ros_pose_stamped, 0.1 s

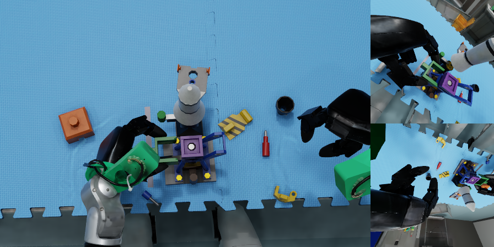R 285 -209 188, -14 34 -93, 67 72 16, 25, tips -3 66 134, -3 99 132, -43 38 56. L 312 56 103, -1 -77 -64, -100 1 1, 47, tips 8 -58 135, 6 -111 136, -37 -38 67. Camera 79 29 1040, 29 -2 -96, -7 -100 0
right_pose: {position: {x: 0.2846, y: -0.2091, z: 0.1882}, orientation: {x: -0.346, y: -0.919, z: -0.138, w: 0.130}}
right_gripper: {position: 0.0254}
right_thumb: {thumb_x: -0.0026, thumb_y: 0.0662, thumb_z: 0.1337}
right_index: {index_x: -0.0030, index_y: 0.0987, index_z: 0.1319}
right_middle: {middle_x: -0.0429, middle_y: 0.0384, middle_z: 0.0562}
left_pose: {position: {x: 0.3120, y: 0.0555, z: 0.1030}, orientation: {x: 0.638, y: -0.643, z: 0.296, w: 0.302}}
left_gripper: {position: 0.0468}
left_thumb: {thumb_x: 0.0084, thumb_y: -0.0582, thumb_z: 0.1351}
left_index: {index_x: 0.0061, index_y: -0.1110, index_z: 0.1364}
left_middle: {middle_x: -0.0375, middle_y: -0.0376, middle_z: 0.0667}

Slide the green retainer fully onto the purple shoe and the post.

right_pose: {position: {x: 0.2846, y: -0.2091, z: 0.1882}, orientation: {x: -0.346, y: -0.919, z: -0.138, w: 0.131}}
right_gripper: {position: 0.0320}
right_thumb: {thumb_x: -0.0025, thumb_y: 0.0668, thumb_z: 0.1336}
left_pose: {position: {x: 0.3122, y: 0.0508, z: 0.1022}, orientation: {x: 0.641, y: -0.642, z: 0.294, w: 0.301}}
left_gripper: {position: 0.0000}
left_index: {index_x: 0.0060, index_y: -0.1113, index_z: 0.1364}
